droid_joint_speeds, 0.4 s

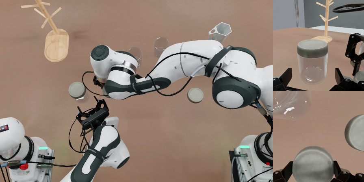R joints 50 56 23 -72 -22 125 91, 303 162 38, -2 1 -100, -26 -97 0, 82. L joints 21 -60 -124 -144 9 125 -136, 226 272 72, 82 53 -23, 55 -84 2, 89. Camera -91 17 1042, 36 1 -93, -1 -100 -1

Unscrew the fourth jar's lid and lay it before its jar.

[0.02, 0.07, -0.01, 0.04, 0.00, 0.02, 0.00, 0.53, 0.02, 0.02, -0.01, 0.01, 0.02, -0.01, -0.02, 0.00]
